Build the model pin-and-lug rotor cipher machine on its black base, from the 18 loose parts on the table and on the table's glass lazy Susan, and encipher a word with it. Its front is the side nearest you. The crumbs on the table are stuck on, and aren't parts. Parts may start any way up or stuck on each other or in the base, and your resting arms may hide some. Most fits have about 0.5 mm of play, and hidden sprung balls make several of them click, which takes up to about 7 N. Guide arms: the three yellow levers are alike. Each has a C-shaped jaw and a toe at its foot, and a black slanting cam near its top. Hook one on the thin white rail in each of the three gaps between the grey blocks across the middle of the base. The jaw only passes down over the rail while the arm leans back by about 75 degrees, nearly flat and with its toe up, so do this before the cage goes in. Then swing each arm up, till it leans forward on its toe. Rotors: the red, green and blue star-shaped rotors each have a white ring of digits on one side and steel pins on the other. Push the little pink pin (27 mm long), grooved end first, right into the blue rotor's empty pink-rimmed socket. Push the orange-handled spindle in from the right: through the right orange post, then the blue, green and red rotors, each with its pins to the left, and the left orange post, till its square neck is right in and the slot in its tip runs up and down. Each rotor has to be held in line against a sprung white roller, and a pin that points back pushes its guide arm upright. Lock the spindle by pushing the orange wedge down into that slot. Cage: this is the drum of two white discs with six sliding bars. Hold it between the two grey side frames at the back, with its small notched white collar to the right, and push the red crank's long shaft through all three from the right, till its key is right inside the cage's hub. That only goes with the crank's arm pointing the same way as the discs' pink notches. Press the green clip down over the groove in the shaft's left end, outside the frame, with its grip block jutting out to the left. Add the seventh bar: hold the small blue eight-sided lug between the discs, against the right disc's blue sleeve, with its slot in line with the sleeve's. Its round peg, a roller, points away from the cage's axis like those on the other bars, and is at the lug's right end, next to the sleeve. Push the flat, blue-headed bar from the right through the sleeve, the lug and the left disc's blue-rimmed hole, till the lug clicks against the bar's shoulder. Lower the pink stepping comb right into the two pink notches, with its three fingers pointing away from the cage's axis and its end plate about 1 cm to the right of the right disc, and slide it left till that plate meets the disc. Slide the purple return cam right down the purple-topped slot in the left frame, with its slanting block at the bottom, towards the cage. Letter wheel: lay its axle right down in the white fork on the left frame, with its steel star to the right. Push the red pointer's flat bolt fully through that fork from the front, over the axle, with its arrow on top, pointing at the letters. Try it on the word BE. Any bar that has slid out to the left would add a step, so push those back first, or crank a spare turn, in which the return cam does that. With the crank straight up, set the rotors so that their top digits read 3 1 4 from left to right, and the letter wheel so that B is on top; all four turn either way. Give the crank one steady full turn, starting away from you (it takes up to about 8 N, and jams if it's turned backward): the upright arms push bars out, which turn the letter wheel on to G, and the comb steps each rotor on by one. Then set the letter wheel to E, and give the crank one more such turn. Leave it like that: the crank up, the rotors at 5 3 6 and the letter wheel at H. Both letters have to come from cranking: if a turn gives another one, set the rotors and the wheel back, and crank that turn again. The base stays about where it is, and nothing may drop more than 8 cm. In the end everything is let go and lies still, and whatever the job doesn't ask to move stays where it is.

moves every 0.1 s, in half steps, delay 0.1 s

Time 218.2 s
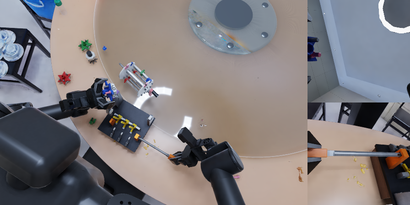C573 R526730255437576485543550575014e556638193 L463666312567426499530529409083e361694290

L514474452529518494490
L512474453530518493490
L511478447533520494490
L510478445533520494490
L508482446535520493490
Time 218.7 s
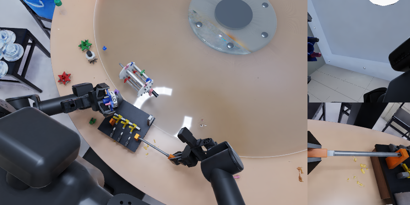C573 R526730255437576485543550575014e556638193 L465660298560428464516555418083e367694298

L507486449535518493490
L507492469521510496490
L504494473518510495490
L503498467521512496490
L503494471521510496490
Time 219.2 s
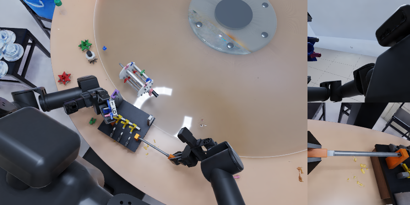C573 R526730255437576485543550575014e556638193 L467658290553435445511569428083e372693304

L502498481512506498490
L500498482512506498490
L500500482512506498490
L501498484512506498490
L501500484511506499490
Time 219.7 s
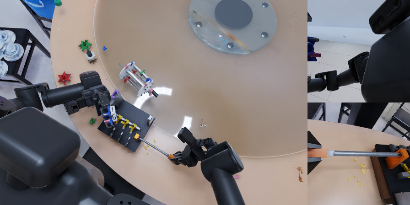C573 R526730255437576485543550575014e556638193 L467658285549442435508577437083e375691308

L501500484510504497490
L499500485510504497490
L500500487510504497490e506488520
L501500493506504499490e503490519
hold
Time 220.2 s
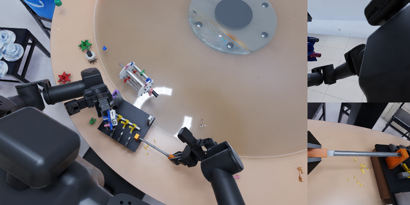C573 R526730255437576485543550575014e556638193 L467658283546445430508581442083e376690310

hold
hold
L499504480516506496490
L500508462531512495490
L501508459535514493490
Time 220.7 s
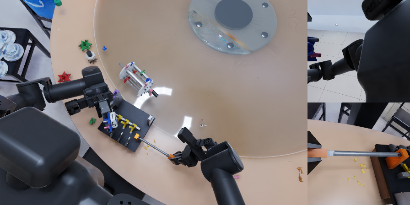C573 R526730255437576485543550575014e556638193 L467660279543453423506587451083e378689313

L499510460537514492490
L499514462537514494490
L499514464537514494490
L499520467537514494490
L500522469537514492490e526468538
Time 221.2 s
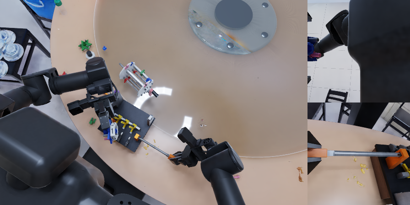C573 R526730255437576485543550575014e556638193 L467665268529483406507598484083e386683321

L501524475537512492490e525464539
L500524478539510493490
L499528480539510493490
L498528483537512492490
L502530486537512492490
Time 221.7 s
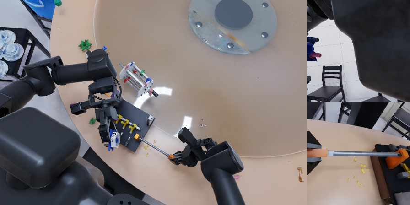C573 R526730255437576485543550575014e556638193 L467672264521511403512598513083e391676328

L503532487539510493490e523460531
L500532491539510493490e519454533
L500532496538510491490
L502536499538508491490
L504534498537508492490
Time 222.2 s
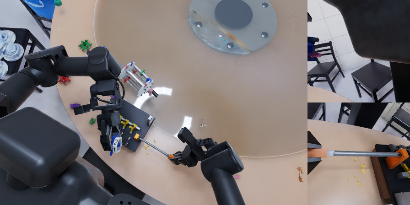C573 R526730255437576485543550575014e556638193 L468682262515545412522585547083e398666335

L504534503537508492490e522452525
L505534504538510491490e523448527
L504534512540510490490
L504536512538508491490
L505534513538508491490
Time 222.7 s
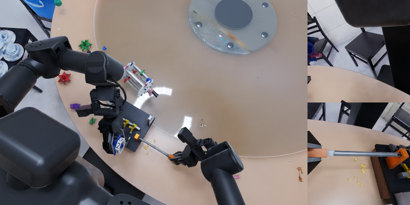C573 R526730255437576485543550575014e556638193 L469690264514569429530565569083e403657338

L506532515537508490490e523452515
L507530519537508490490e523448515
L507530521538508491490
L507530523537508490490
L508530525537508490490
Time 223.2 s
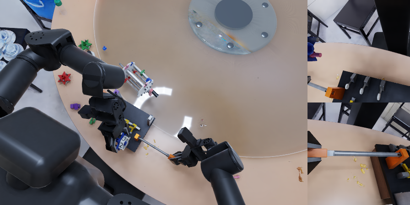C573 R526730255437576485543550575014e556638193 L471699269517588455540536585083e409648340

L509528527537506490490
L509526527537506490490e528460501
L509524527537508490490e529460499
L508522529539508489490
L508524528536508488490
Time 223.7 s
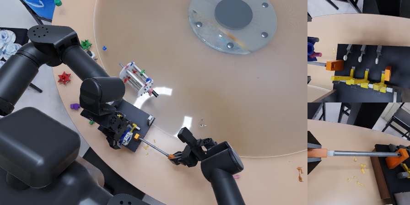C573 R526730255437576485543550575014e556638193 L475705277525596486546501589083e416641340

L507528526533508490490
L503536514518504495490
L499538503
L497536499
L498530501
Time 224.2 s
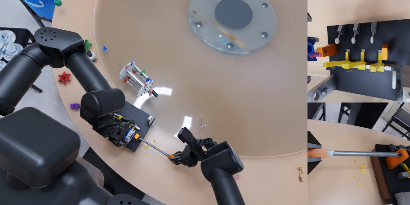C573 R526730255437576485543550575014e556638193 L476714281530596499549486586083e419643338

L498520501
L497516499
L500516500
L497516499
L497514499
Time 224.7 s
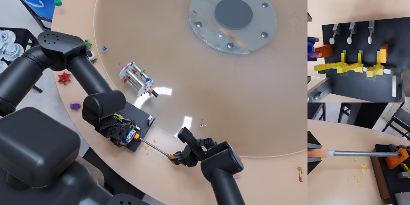C573 R526730255437576485543550575014e556638193 L476718281529596499549486586083e418646338

L497514499
L500514500
L498512501
L497506499
hold
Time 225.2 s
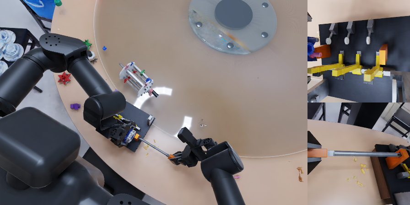C573 R526730255437576485543550575014e556638193 L476720281529596499549486586083e418648337

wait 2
L501504502
L501508506
L502512508
L501510506
L500506504
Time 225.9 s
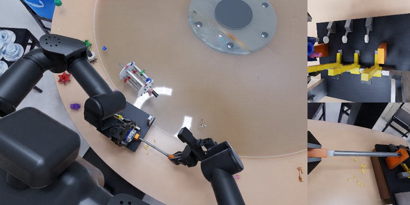C573 R526730255437576485543550575014e556638193 L476722282529596499549486586083e417649337

hold
hold
hold
L502508504
L505514506
L504518507
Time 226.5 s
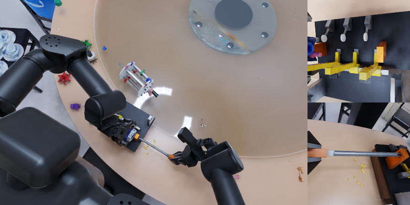C573 R526730255437576485543550575014e556638193 L477724283529596499549486586083e417650337

L504518507
L501520506
L500520504
L500520504
L502520504
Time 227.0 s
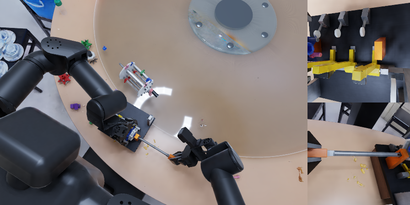C573 R526730255437576485543550575014e556638193 L477728284529596499549486586083e416652337

L501512502
L500510500
L502512499
L501510497
L501510497
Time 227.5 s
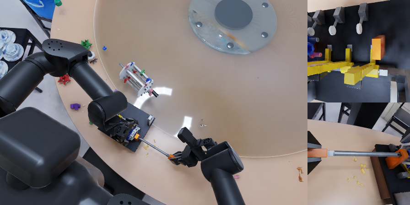C573 R526730255437576485543550575014e556638193 L477731284529596499549486586083e416654336

L502510499
L501510497
L501506497
hold
hold
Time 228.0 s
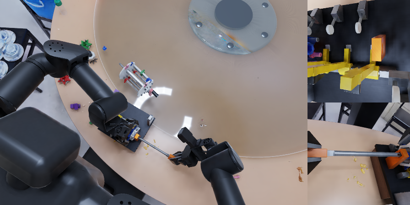C573 R526730255437576485543550575014e556638193 L478733285529596499549486586083e416655336

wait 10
L497500495
L497500495
L497500495
L497500495
L497500495
L497500495
L497500495
L497500495
L497500495
L497500495
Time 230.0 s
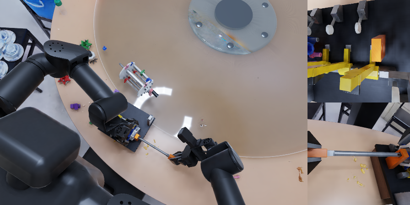C573 R526730255437576485543550575014e556638193 L478733285529596499548486586083e416655336

L497500495
L497500495
L497500495
L497500495
L497500495
L497498495
L496498493
L496498493
L497500495
L497500495
L497500495
L497500495
L497500495
L497500495
L497500495
L497500495
L497500495
L497500495
L497500495
L497500495
R495500503 L497500495
R491500505 L497500495
R488500506 L497500495
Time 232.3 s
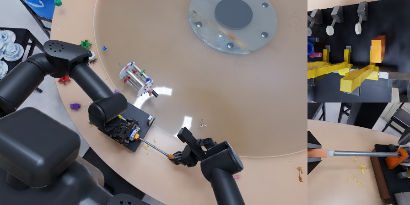C573 R525730255437576485543551575014e556638194 L478733284530596499548486586083e416655336

R491500505 L497500495
R491500505 L497500495
R491500505 L497500495
R489500506 L497500495
R491500505 L497500495
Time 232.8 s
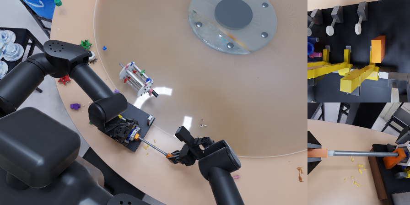C573 R523730256437576485543551575014e556638194 L478733284529596499548486586083e416655336

R496498502 L497500495
L497500495
L497500495
L497500495
L497500495
L497500495
L497500495
L497500495
L497500495
L497500495
L497500495
L497500495
R495500503 L497500495
R491500505 L497500495
R489500506 L497500495
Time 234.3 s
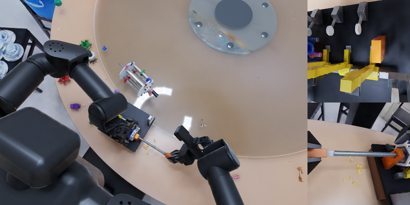C573 R523730256437576485543551575014e556639195 L478733284529596499548486586083e416655336

R493500504 L497500495
R495500503 L497500495
R496500502 L497500495
L497500495
L497500495
L497500495
L497500495
L497500495
L497500495
L497500495
L497500495
L497500495
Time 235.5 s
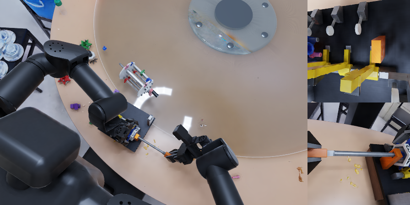C573 R522730257437576485543550575014e556639195 L478733284529596499548486586083e416655336

L497500495
R495500503 L497500495
R491500505 L497500495
R490500507 L497500495
R495500503 L497500495
R493502504 L497500495
R493502504 L497500495
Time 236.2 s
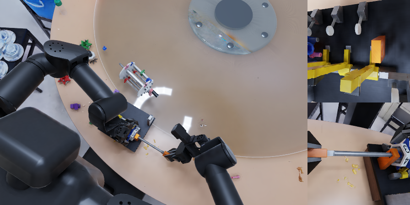C573 R520730258437576485543550575014e556639196 L478733284529596499548486586083e416655336

R493500504 L497500495
R496500502 L497500495
L497500495
L497500495
L497500495
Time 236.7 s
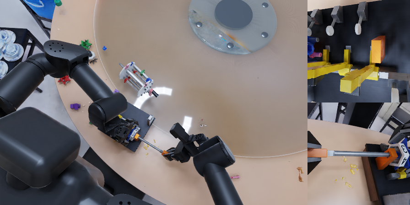C573 R519730259437576485543550575014e556640197 L478733284529596499548486586083e416655336

L497500495
L497500495
L497500495
L497500495
L497500495
L497500495
L497500495
L497500495
L497500495
R496500502 L497500495
R493500504 L497500495
R489500506 L498500496
R488500506 L498500496
R491500505 L497500495
R495500503 L497500495
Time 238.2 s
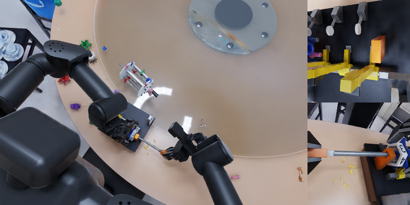C573 R517730260437576485543551575014e556640197 L478733284529596499548486586083e416655336

L497500495
L497500495
L498500496
L498500496
L497500495
L497500495
L498500496
L498500496
L497500495
L497500495
L498500496
R502500499 L501500493
L503500492
L501500493
L501500493
L501500493
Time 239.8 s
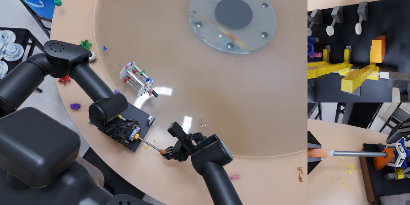C573 R517730260437576485543550575014e556640197 L478733284529596500549486586083e416655335

L501500493
L501500493
L501500493
L501500493
L501500493
L501500493
L501500493
L501500493
L501500493
L501500493
L502500495500502500518
L501500497500500500518
L501500497500500500516
L504498507502500499505
L505498509
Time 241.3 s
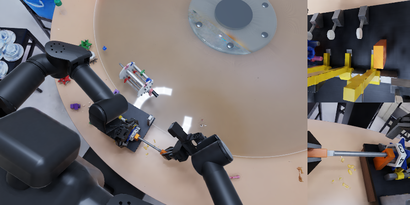C573 R517730260437576485543550575014e556640197 L477733283528596498549487586100e416655335

L505498509
L505498509
L504498507
L503498505
L502500504
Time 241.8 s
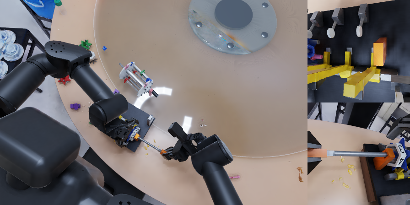C573 R517730260437576485543550575014e556640197 L478733283529596499549486586100e416655335

hold
hold
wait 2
L496484500
L491468500
L492460502
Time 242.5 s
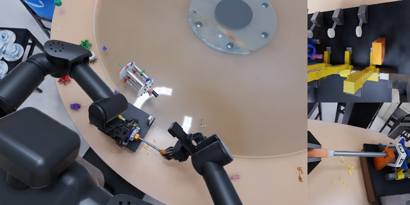C573 R517730260437576485543550575014e556640197 L476729284529596499549486586100e416653336

L492462502
L521460498492490493506
L551460494486482487506
L565456495481474485505
L567454495478472484500
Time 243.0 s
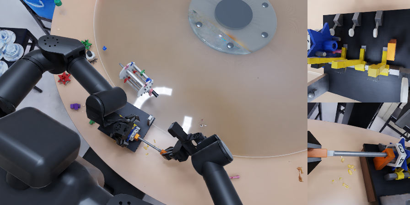C573 R517730260437576485543551575014e556640197 L486719283537593494536492593106e415651338

L569452503479472482500
L568450505478472484500
L565448509477472485500
L565446516478470484500
L558446522478470484500
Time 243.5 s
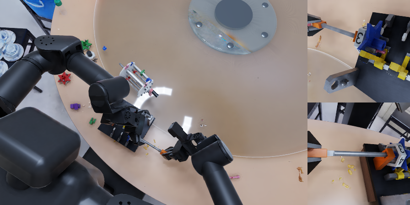C573 R517730260437576485543550575014e556640197 L501707285551585488513506599106e413652338

L558444529479470486500
L554444535477470487500
L552444539477470485500
L545448544477472487500
L543448548477472487500
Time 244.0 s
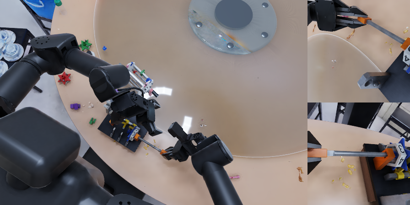C573 R517730260437576485543550575014e556640197 L514693293564576488489525596106e410653339

L539448554477470487500
L536450556476470488500
L530452563476470488500
L528454567476470488500
L521460566478472489500
